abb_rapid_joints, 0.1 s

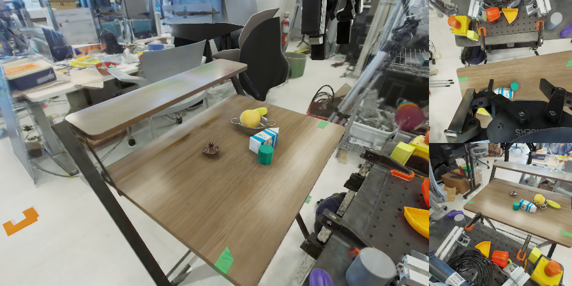R joints 1 -1 5 -128 -7 115 10, 465 31 297, -19 -11 -97, 0 99 -11, 88. Camera 306 467 401, 58 -57 -58, -69 -72 1
MoveAbsJ [1.4,-0.6,5.3,-127.6,-6.5,114.8,10.3], vmax, fine, tool0;
g_MoveTo 87.8;

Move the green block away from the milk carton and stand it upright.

MoveAbsJ [0.9,3.9,4.8,-127.5,-5.1,121.2,14.9], vmax, fine, tool0;
